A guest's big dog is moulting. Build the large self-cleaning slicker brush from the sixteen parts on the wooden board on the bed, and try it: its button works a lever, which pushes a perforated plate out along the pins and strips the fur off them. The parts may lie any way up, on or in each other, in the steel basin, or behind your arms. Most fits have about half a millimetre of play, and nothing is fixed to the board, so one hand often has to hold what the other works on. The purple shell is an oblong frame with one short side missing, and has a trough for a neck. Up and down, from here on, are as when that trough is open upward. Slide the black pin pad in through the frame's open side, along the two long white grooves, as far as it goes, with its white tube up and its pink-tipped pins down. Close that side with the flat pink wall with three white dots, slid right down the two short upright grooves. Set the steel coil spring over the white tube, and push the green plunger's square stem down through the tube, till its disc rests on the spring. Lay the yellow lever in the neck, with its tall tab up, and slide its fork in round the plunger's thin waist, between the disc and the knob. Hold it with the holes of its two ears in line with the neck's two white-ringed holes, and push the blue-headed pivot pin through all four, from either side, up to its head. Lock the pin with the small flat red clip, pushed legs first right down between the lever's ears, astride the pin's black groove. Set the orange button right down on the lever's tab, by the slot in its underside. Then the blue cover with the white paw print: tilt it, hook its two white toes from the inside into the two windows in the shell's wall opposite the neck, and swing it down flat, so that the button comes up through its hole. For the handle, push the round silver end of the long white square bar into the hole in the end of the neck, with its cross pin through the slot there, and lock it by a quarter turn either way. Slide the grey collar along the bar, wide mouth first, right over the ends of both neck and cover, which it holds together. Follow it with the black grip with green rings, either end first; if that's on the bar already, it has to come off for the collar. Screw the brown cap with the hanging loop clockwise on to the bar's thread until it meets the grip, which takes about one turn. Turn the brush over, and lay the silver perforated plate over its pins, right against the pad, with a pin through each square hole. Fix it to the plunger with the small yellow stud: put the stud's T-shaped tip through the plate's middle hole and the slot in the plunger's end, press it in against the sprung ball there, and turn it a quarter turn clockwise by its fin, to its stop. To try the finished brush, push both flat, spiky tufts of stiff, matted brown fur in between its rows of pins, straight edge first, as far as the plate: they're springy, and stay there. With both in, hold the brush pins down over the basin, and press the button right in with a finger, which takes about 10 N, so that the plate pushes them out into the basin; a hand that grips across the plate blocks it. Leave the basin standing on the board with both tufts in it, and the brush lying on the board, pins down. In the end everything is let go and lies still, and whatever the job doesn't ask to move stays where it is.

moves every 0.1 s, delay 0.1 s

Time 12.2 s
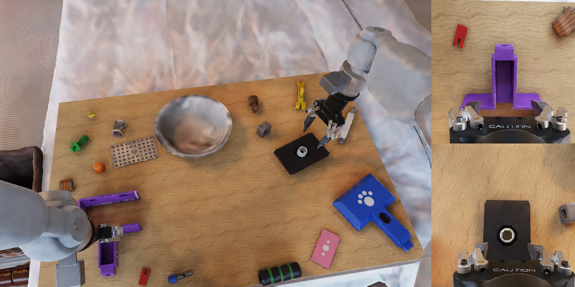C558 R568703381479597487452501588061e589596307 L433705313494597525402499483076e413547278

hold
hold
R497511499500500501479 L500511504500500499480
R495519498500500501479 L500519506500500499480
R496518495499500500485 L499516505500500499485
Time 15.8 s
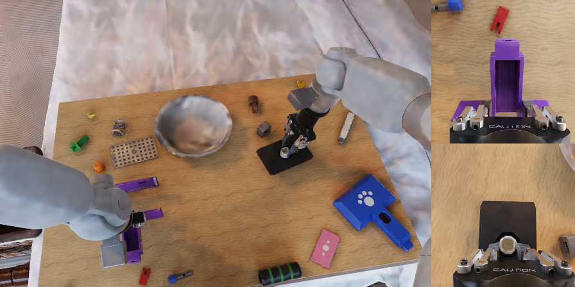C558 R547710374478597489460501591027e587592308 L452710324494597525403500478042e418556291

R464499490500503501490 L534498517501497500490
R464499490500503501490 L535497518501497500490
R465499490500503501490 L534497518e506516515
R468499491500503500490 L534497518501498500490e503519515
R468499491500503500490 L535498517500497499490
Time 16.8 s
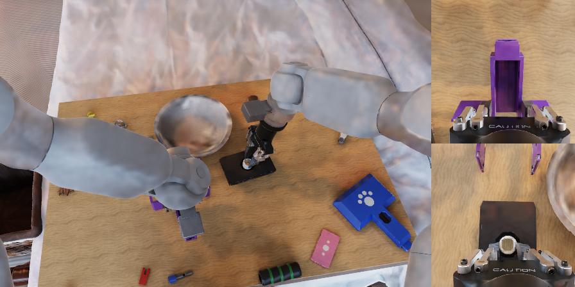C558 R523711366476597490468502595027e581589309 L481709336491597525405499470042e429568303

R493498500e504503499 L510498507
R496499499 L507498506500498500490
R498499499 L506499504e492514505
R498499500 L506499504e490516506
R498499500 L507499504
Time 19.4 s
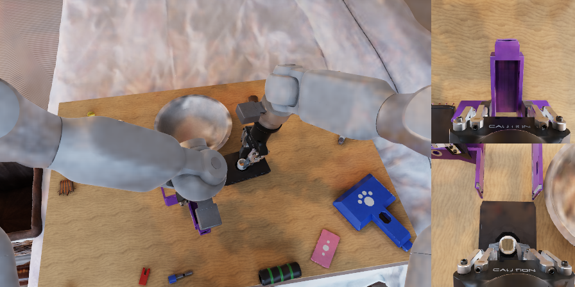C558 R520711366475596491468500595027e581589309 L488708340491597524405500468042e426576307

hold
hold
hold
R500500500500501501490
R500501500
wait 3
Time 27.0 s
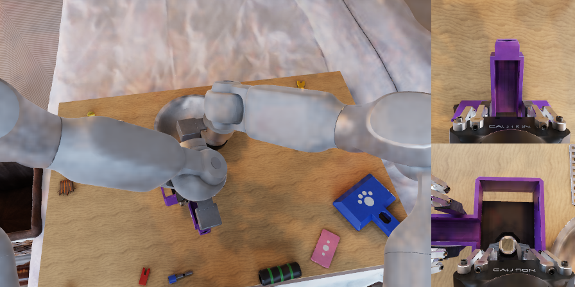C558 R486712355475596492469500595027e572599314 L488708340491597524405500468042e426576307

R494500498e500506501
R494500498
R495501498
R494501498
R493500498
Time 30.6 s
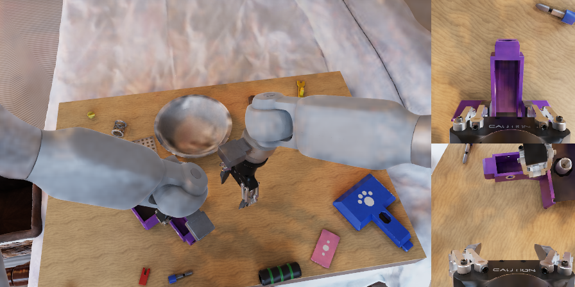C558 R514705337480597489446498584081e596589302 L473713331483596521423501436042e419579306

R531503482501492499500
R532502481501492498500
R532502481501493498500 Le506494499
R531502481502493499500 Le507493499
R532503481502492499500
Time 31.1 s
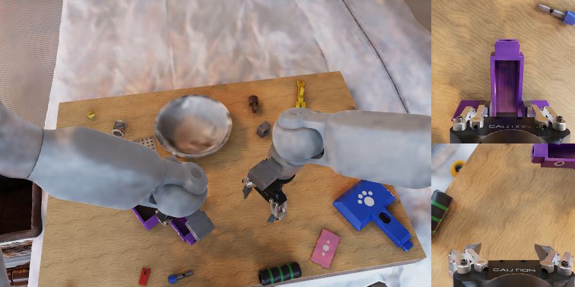C558 R530707328485598489434498575081e606586293 L473713332484596521423501436042e420579306

R530502481502493498500
R530502482502493498500
R530502481502492498500
R531502481502493498500
R530502481502493498500
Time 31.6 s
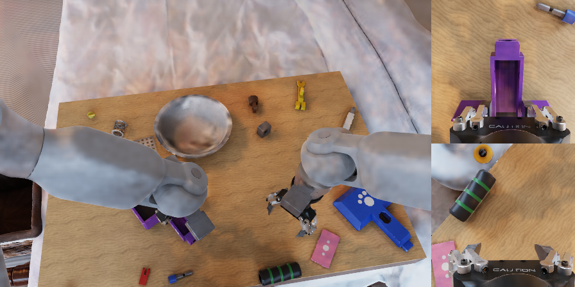C558 R546709319490599492424498565081e616585283 L473713332483596521423501436042e421578306

R531503481502493497500e517496475 Le506494499
R530503481503493497500e517496475 Le507493499
R526501483503494498500
R521501485502495498500
R518501488502496498500
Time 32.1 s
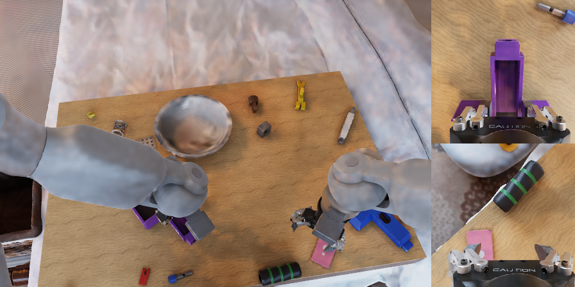C558 R561710310496600496417499556081e624584271 L473713332484596521423501436042e422576306

R514501490501497499500
R511500492501498499500
R508500494
R506500495501498499500
R507501496
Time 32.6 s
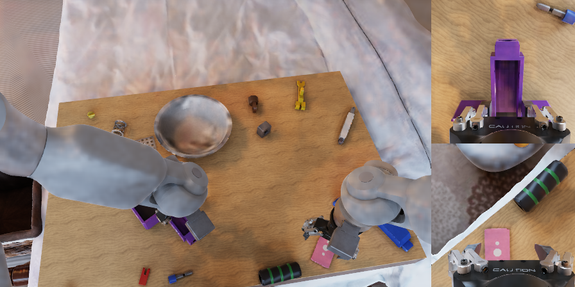C558 R566711307499600498415500552081e628585264 L473713332483596521423501436042e422576306

R506501495501498499500 Le505495499
R506500495 Le505495499
R506500495
R504500498500499500500
hold
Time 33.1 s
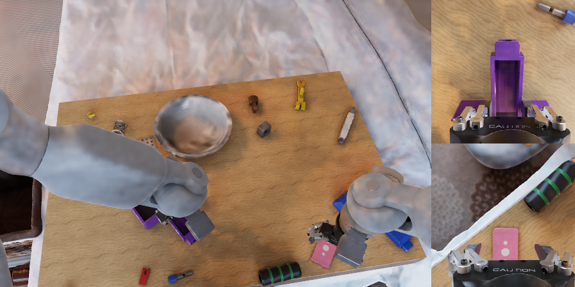C558 R569711305500600499414501551081e630586261 L473713332484596521423501436042e423575306

hold
hold
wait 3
L500500500500500500514
L500500500500500500513
L500501500500500500511
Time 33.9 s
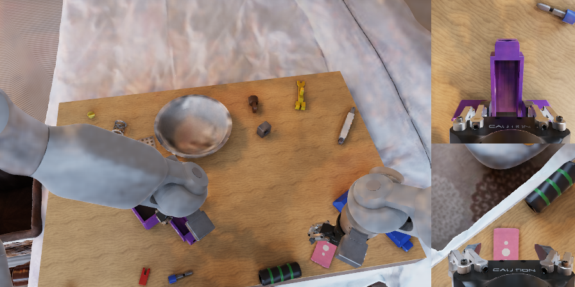C558 R569711305500600499413501550081e630586261 L473713332484596521423501436051e423575306

hold
hold
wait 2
R506500510 L501493498
R511501519 L502486497
R512501523 L503484497
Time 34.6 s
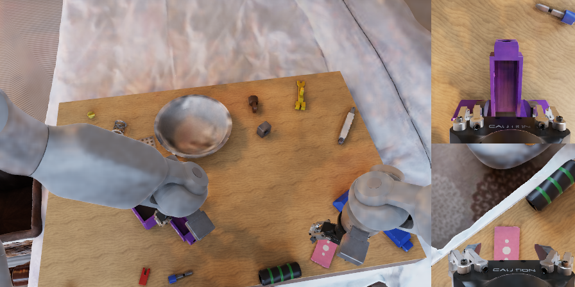C558 R571711308500600498413501549081e630586262 L474711331483596521423501436054e423574305

R509501518 L503487497
R507500514 L502489497
R504500510 L502492498
R503501509 L501493499
R503501508 L501494498
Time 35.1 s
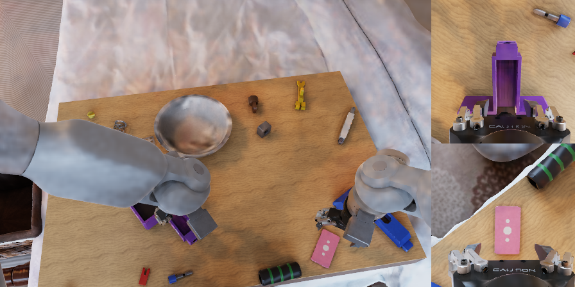C558 R575711315501600499413501550081e629585263 L474706330483596521423501436054e423570303

R503500508 L501494498e503491496
R502500507 L501494498e504491496
R502500508 L501494500
R502501506 L501496499
R501501504 L500497499
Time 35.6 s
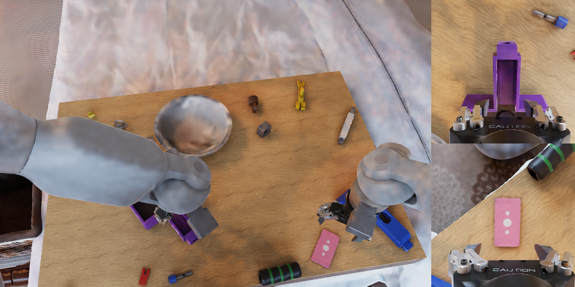C558 R577711318501600499413501550081e628585265 L475704330484596521423501436054e424568302

L500498499
hold
hold
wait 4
R500511500501499500480
R500520500501499500480
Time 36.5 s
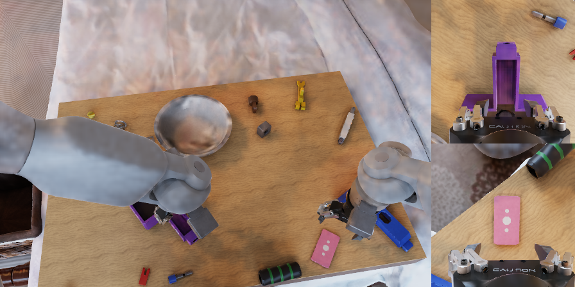C558 R576713319500600500413500549077e628586266 L475703330484596521423501436054e424567301

R501517497500500500486
R502514498
R501514499
R502514499
R502511499
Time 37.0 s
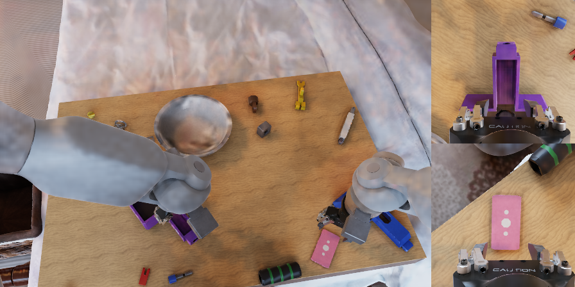C558 R576720318499600500413500549062e627588269 L475703330484596521423501436054e424567301

R502509499
R501508499
R501508500
R502507500
R502505500
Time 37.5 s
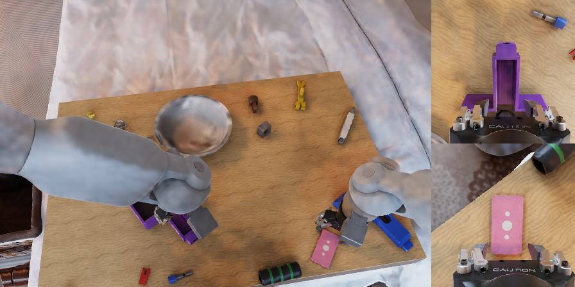C558 R576724318500600500413500549062e626589271 L475703330484596521423501436054e424567301

R501504500
R501503500
hold
R501500501500500499471
R501500501500500499471
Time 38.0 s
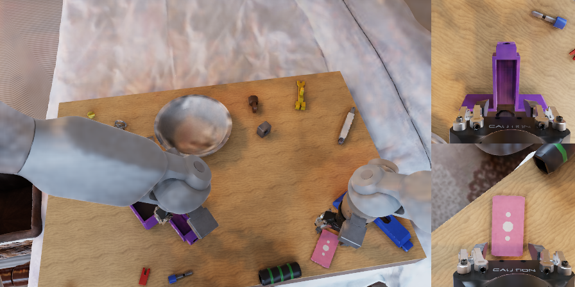C558 R577725318500600500413501549055e626590272 L475703330484596521423501436054e424567301

R500500501501500500480
R500501500500501500488
R500501500500501500488
R501501499500500500488
hold
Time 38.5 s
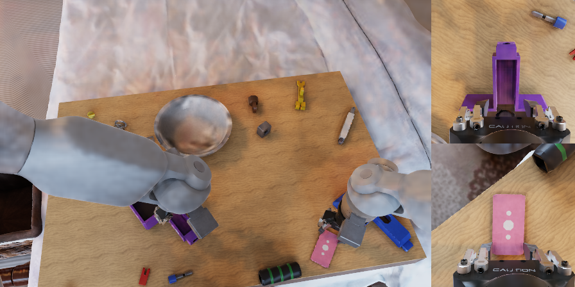C558 R576725318500600500413500549046e626590272 L475703330484596521423501436054e423567301

hold
hold
hold
R498487500500500501490 L508488501500507497465
R495473501501499503490 L516476503500514494465
R482471506503496508490 L519470506501516493475
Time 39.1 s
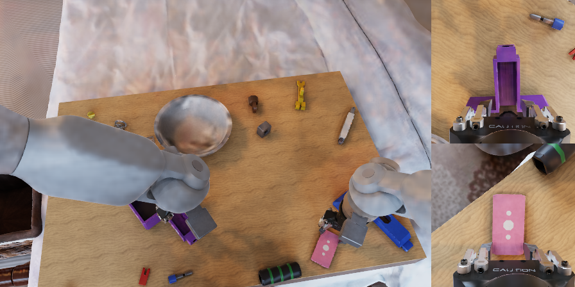C558 R576720318498600500413498549046e627589269 L478699330490597521417504444027e421565299

R472477509504494513490 L518471505501515493492
R482487507503496508490 L510482503501509496500
R482489507503496508490 L510482503501509496500
R472487508504493513490 L515478502500513494500
R479489507504495510490 L512481505501509495500
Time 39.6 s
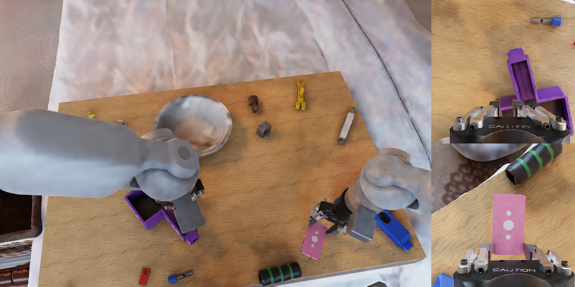C558 R562713322478597505411477539046e630590263 L486687330505597522407513464020e414559292

R480489508504496509490 L512481505501509495500
R471487509504493513490 L516477505501513494500
R480491507503495510490 L512480507502509495500
R482492507503496509490 L512482505501509496500
R472488508504494513490 L515478504500513495500
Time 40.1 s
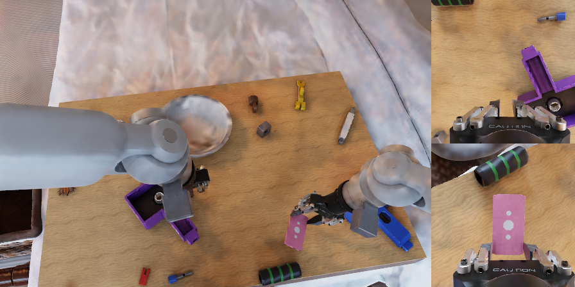C558 R551707326459591509414458528047e632592260 L492679331516597520404520482020e408558287

R480491506503495509490 L512481507501509495500
R481492506503495509490 L507488506501504497500
R472487508504493513490 L506491502501505498500
R480492506502495509490e496498509 L505492503501504498500
R480493506502495509490e494497512 L502496503
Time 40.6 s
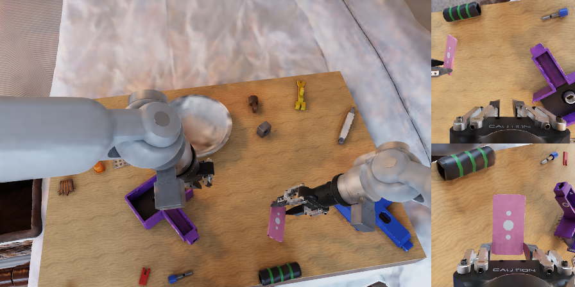C558 R538702330441580509422440517047e631595263 L496672332524595518403525494020e405558285

R473489508504493513490 L501499503
R481492506503495509490 L501499502
R481493506503496509490
R472488508504494513490e490501520
R480493505502495509490e489497519
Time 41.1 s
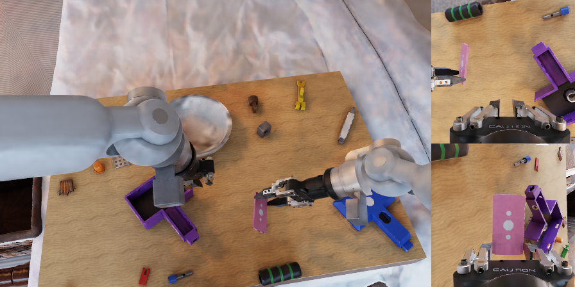C558 R525695334423563508437423504047e629596269 L496672333524595518404526494020e405558284

R481495506503495508490
R473490509504493512490
R479494507503495509490
R479494507503495509490
R474490507503494512490e481502526
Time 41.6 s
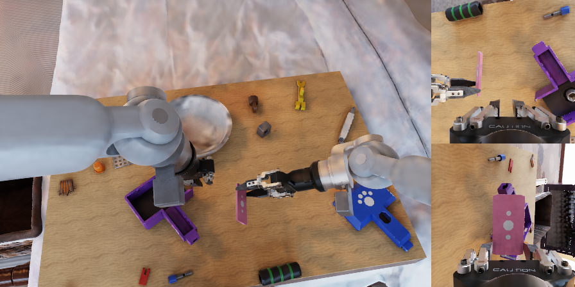C558 R514690337412548503452413494047e623598279 L496671333524595518404526494020e405558284

R478493507503495509490e481499525
R484498505503496506490
R485496505502496507490
R485496505502496506490
R488497505502497504490e486500515
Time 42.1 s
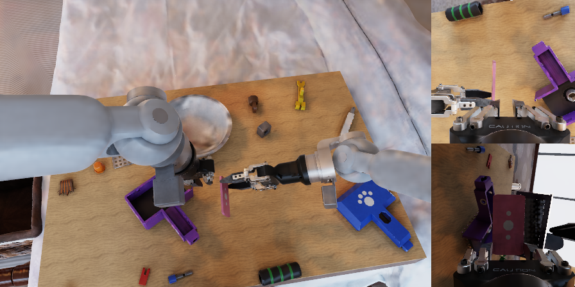C558 R504686340406534498467407486047e617601287 L496671333524595518404526494020e405558284

R490497504502498504490e487497513
R493499502
R494499502501499502490
R494498502501498503490
R493498503501498503490
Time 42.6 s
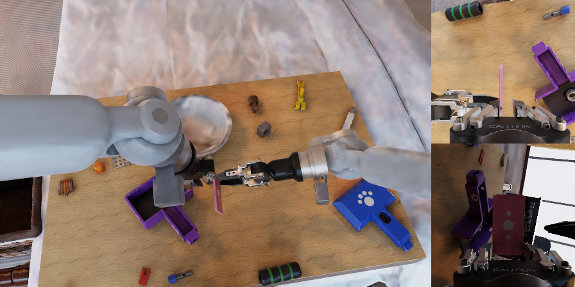C558 R501685341404528495473405483047e612601292 L496671333524595518404526494020e405558284

R492498503501499502490e489498510
R494499502501499502490e490495509
R497500501
R500500501
hold
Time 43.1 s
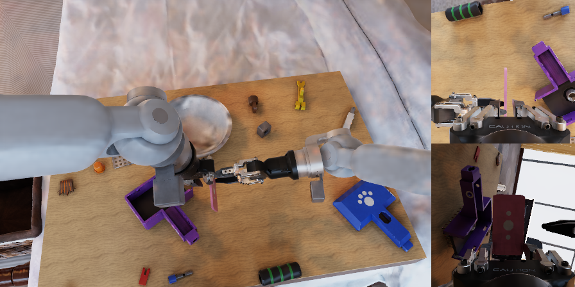C558 R499684341403525494476405482047e609601295 L496671333524595518404526494020e405558285

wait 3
L501503500
L501506501
L501508501
L501509501
L501509501
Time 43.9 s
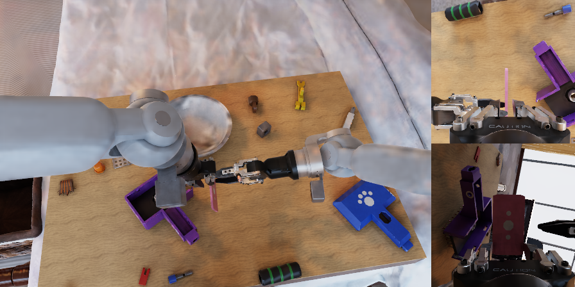C558 R499684341403525494476405481047e609601295 L497674333525595518404526495020e406559286

L500509501
L500506501
L500506501
L500507502
L500509501
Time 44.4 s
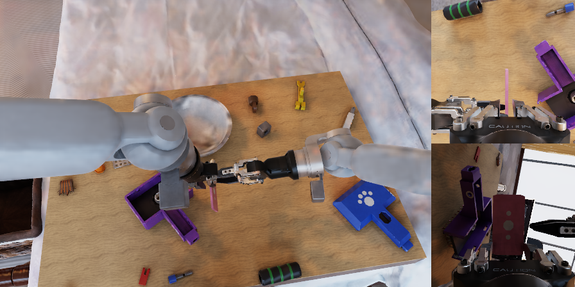C558 R499684341403525494476405481047e610601295 L498677334525595518404526495020e407560288

L501509501500500501500
L501508501
L500507501
L500508501
L500508501
